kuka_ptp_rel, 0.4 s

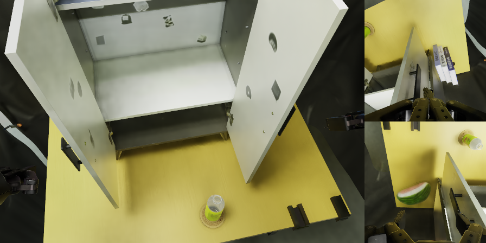R joints 45 -127 111 -96 -69 -42, 379 -348 624, 50 2 -87, -4 100 0, 78. L joints 84 -125 115 -115 -99 13, 383 351 622, 54 -21 -82, 36 93 0, 0. Camera 94 84 1199, 52 -10 -85, -19 -98 0

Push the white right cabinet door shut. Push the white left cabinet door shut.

R: PTP_REL {A1 0.61, A2 5.04, A3 -4.67, A4 1.58, A5 8.45, A6 -11.24}
R: GRIP(37.3)
L: PTP_REL {A1 4.57, A2 6.73, A3 -5.55, A4 -2.15, A5 -8.27, A6 9.32}
